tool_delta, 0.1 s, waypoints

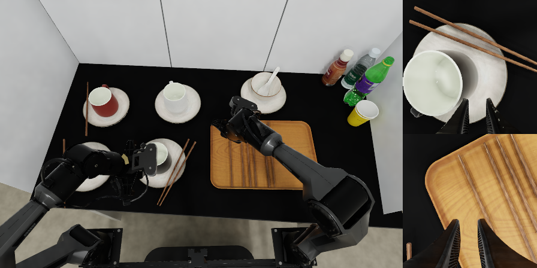R 97 720 353, -1 94 35, 91 15 -38, 16. L -166 692 221, 33 93 20, 1 20 -98, 16. Camera 832, 0 90 44, 100 0 0

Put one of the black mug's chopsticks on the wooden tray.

R462449513496499499499 L436506468511497461501
